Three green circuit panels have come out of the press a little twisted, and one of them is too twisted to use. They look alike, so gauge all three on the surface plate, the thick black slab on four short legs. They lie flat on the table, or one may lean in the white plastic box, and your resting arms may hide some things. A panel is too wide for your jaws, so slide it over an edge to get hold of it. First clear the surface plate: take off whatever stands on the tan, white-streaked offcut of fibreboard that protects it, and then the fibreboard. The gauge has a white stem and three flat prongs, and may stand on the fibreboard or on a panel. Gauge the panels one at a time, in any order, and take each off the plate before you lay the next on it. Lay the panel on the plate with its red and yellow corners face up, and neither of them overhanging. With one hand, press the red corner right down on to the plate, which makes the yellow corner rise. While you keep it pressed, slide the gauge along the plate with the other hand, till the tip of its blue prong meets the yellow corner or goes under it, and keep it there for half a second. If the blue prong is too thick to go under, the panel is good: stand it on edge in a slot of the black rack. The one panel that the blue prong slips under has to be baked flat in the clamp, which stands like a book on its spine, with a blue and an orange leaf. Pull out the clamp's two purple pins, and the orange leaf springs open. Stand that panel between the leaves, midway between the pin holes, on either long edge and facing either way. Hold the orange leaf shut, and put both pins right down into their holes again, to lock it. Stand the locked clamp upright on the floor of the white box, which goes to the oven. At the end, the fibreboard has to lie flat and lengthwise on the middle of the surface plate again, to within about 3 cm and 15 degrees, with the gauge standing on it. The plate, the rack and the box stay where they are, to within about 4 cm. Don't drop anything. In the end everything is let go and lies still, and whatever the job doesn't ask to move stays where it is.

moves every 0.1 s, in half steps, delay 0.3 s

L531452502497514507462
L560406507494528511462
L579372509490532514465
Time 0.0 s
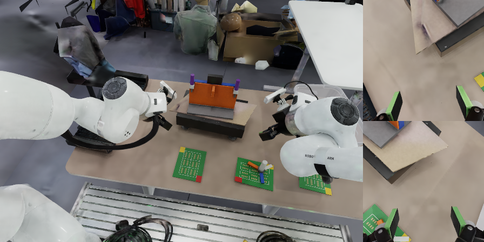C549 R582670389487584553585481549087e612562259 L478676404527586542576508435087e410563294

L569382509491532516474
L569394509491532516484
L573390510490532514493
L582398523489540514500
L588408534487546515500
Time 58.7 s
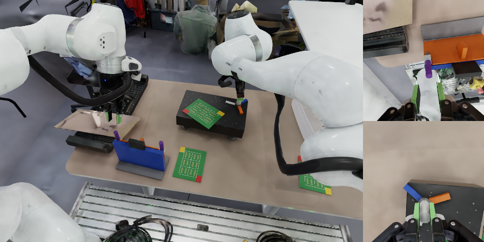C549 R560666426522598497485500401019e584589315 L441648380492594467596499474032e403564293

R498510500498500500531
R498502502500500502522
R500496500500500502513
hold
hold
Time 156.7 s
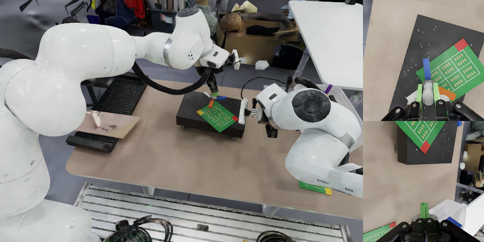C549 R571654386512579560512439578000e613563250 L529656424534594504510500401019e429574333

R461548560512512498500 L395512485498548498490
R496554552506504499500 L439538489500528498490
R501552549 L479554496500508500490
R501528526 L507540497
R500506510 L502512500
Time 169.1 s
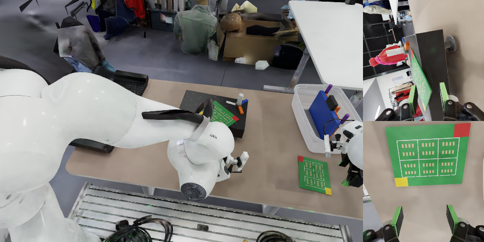C549 R642686348505600499528499596075e619563246 L537674391534537586486593465040e436568310

L503502506
L500498498500500500460
L498498498500500500460
L498498500500500500463
L500498500500500500472
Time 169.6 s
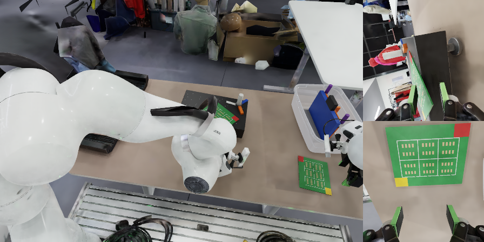C549 R642686348505600499528499596075e619563246 L539676396534537586486593465040e439570313

L500498500500500500481
L497508496498500502486
L497510496498500502487
L497510496498500500487
L498510498
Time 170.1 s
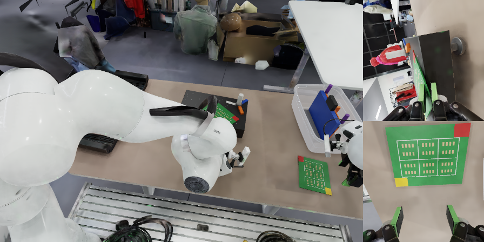C549 R642686348505600499528499596075e619563246 L539675396535536587487593466013e438569313

L498510498
L498510498
L498510498
L501472504
L502434508
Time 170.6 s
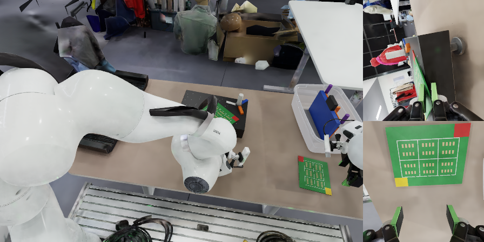C549 R642686348505600499528499596075e619563246 L539675396535536587486593466013e438569313

L505402513
L501406516498500500492
L502456510
L503484506
hold
L502494502
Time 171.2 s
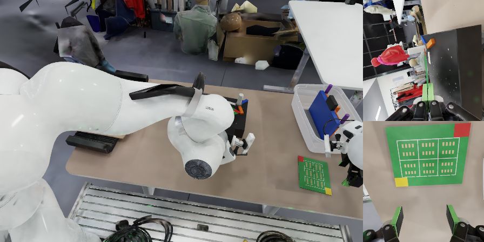C549 R642686348505600499528499596075e619563246 L540658398535538586486593465003e431566308

L502490502
L500494500
hold
hold
hold
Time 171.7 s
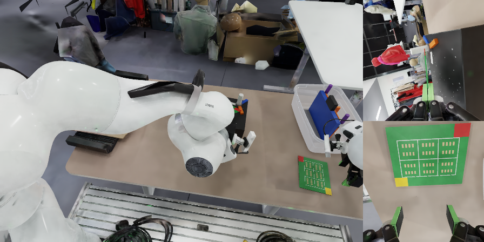C549 R642686348505600499528499596075e619563246 L540657399535538586486593465003e430566308

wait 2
L454498527496488511497
L409494554494476522497
L383492567489470527497
L394490561490474524497
L397498558490474524497
L396496561490474522497
L395494559486476521497
